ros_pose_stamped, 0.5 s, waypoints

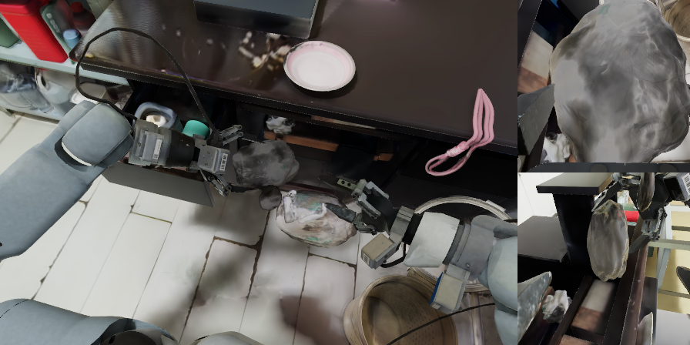R 355 57 724, 20 94 -28, -3 29 96, 101. L 380 189 687, 41 -77 -49, -85 -13 -52, 92. Camera 111 81 1195, 44 18 -88, 39 -92 0
right_pose: {position: {x: 0.3549, y: 0.0574, z: 0.7240}, orientation: {x: 0.046, y: 0.798, z: 0.594, w: 0.088}}
right_gripper: {position: 0.1014}
left_pose: {position: {x: 0.3795, y: 0.1886, z: 0.6874}, orientation: {x: 0.564, y: -0.652, z: 0.495, w: 0.111}}
left_gripper: {position: 0.0919}

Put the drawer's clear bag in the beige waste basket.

right_pose: {position: {x: 0.3854, y: 0.1757, z: 0.6880}, orientation: {x: 0.090, y: 0.806, z: 0.576, w: 0.100}}
left_pose: {position: {x: 0.3794, y: 0.1884, z: 0.6875}, orientation: {x: 0.564, y: -0.651, z: 0.496, w: 0.111}}
left_gripper: {position: 0.0510}
